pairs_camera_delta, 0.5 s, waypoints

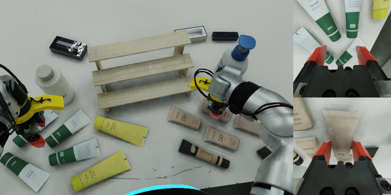R 209 39 661, 13 51 85, 52 -76 38, 35. L -261 90 561, 7 62 78, 30 73 -61, 56. Camera 639, 0 -41 -91

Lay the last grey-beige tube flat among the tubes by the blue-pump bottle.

R: position x=+4 y=+0 z=+6 rotation rx=+0.8 ry=+1.1 rz=+0.4 grip=+15 | L: position x=+0 y=+0 z=+0 rotation rx=-0.1 ry=+0.0 rz=+0.0 grip=-1
